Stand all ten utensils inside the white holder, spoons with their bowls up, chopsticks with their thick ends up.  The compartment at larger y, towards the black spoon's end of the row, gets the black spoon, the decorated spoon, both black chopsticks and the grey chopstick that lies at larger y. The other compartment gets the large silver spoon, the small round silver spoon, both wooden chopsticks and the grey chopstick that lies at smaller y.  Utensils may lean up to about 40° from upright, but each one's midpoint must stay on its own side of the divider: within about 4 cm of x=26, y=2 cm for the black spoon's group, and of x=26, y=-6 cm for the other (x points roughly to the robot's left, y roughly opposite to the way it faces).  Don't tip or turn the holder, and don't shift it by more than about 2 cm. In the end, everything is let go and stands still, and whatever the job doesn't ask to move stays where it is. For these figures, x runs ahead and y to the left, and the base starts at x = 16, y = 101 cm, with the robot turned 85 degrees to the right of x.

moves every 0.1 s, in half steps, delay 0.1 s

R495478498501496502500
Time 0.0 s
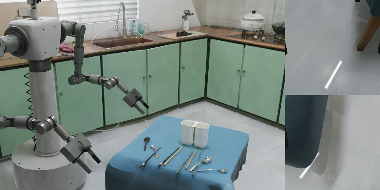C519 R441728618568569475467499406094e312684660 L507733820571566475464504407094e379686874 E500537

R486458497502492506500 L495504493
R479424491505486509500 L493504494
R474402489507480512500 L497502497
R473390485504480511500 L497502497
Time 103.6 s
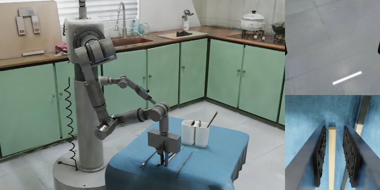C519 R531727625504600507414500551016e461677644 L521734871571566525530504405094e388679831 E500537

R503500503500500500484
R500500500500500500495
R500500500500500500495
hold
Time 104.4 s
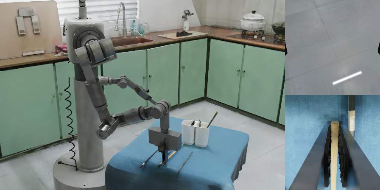C519 R532723626504600506414500551006e463676645 L521734871571566525530504405094e388679831 E500537

R510442503481482494496e509502480
R511442504477478493496e506504477
R513440504473476491496
R515438505473474491496
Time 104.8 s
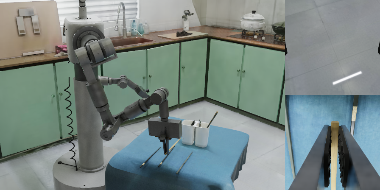C519 R534711627509599492408511537006e465677642 L521734871571566525530504405094e388679831 E500537

R518434508475474492496
R522432509476476490496
R526432511474476489496
R527434513473476491496
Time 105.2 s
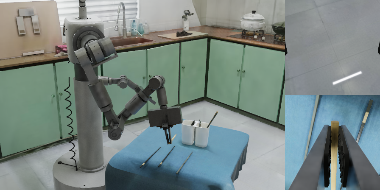C519 R538697629518595476404523516006e471676640 L521734871571566525530504405094e388679831 E500537

R530434516475476492496
R532436517476476490496
R534434517474476489496
R538432519473476491496
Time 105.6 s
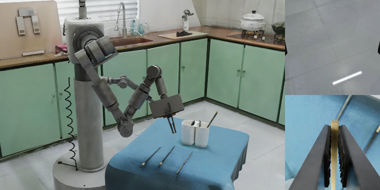C519 R544683633530588463405530493006e480674638 L521734871571566525530504405094e388679831 E500537

R541430522475476492496
R544430525476476490496
R546430526474476489496e538482527
R548432528474474489496e529482533
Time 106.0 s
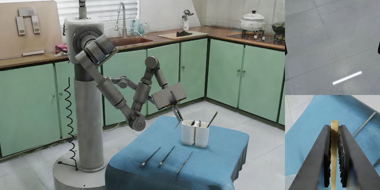C519 R553669637543577454410532470006e491670639 L521734871571566525530504405094e388679831 E500537

R550432533476476490496
R553430532475476492496
R557432533475476492496
R558434536476476490496e527480521
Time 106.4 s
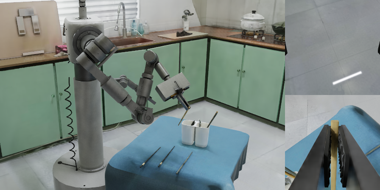C519 R563655644557565450420529448006e499665644 L521734871571566525530504405094e388679831 E500537

R560432536476476490496e525480521
R560434541476476490496
R565434540476474490496
R566436543475474492496
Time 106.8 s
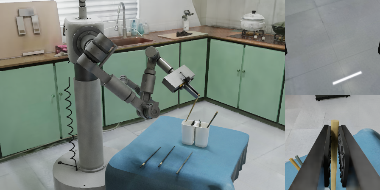C519 R576641652570551450433523429006e506661646 L521734871571566525530504405094e388679831 E500537

R568436543473476491496
R570436544474476489496
R567442541476476490496
R561448539475476492496
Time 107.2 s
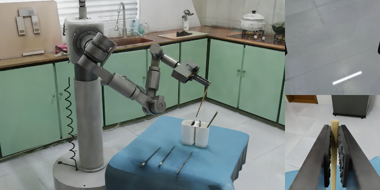C519 R590628661582537456449512415006e513655646 L521734871571566525530504405094e388679831 E500537

R551458531479480493496
R541466524485484495496e508494496
R521482513492492498496e499500504
R505496504
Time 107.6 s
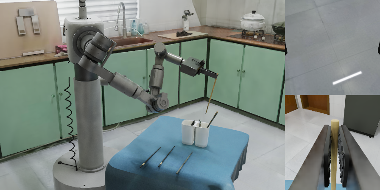C519 R600619666589527463461501408006e517653643 L521734871571566525530504405094e388679831 E500537

hold
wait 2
R497510501
R497522501
R497526501
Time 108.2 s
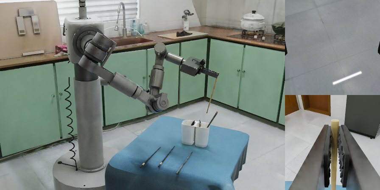C519 R600620667589527463462501408006e516653643 L521734871571566525530504405094e388679831 E500537

R497526501
R496526501
R496526501
R497526501
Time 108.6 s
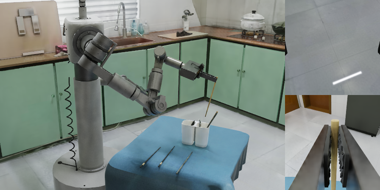C519 R599626668589528464462501407006e513656642 L521734871571566525530504405094e388679831 E500537

R497526501
R496526501
R496526501
R496524501e479516500
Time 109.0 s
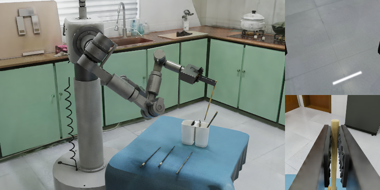C519 R599631668589528464462501408006e510659641 L521734871571566525530504405094e388679831 E500537

R496526501e477516501
R497526503
R497526503
R496526501
